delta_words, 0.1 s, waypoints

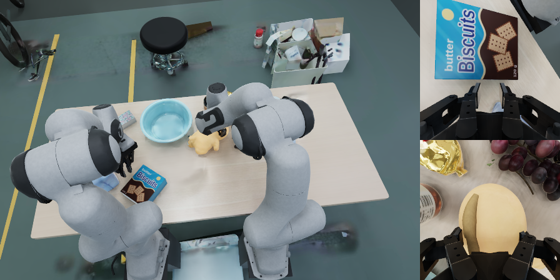R 10 1120 678, 0 100 0, 54 0 -84, 65. L -403 1077 442, 8 89 -44, -52 -34 -78, 28. Camera 1176, -2 87 49, 100 2 0

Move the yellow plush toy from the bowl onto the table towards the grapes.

R left 1 down 8 away 1 tipaway 0 close 38 L right 0 tipaway 0 close 1
